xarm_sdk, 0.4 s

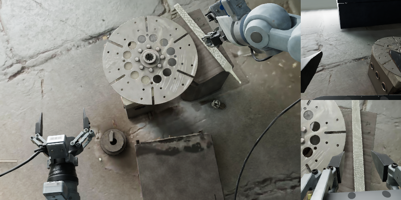R 544 -238 302, 41 15 -90, 34 -94 0, 45. L 419 199 395, 95 -17 -25, -18 -98 -1, 101. Camera 141 58 1331, 25 -7 -97, -28 -96 0
right.set_servo_cartesian([544.0, -237.6, 301.8, -179.8, -25.7, 19.9])
right.set_gripper_position(379)
left.set_servo_cartesian([419.2, 199.4, 395.5, -178.8, -75.7, -11.2])
left.set_gripper_position(850)

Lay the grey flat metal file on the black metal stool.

right.set_servo_cartesian([551.4, -238.1, 264.2, -180.0, -25.2, 19.8])
right.set_gripper_position(376)
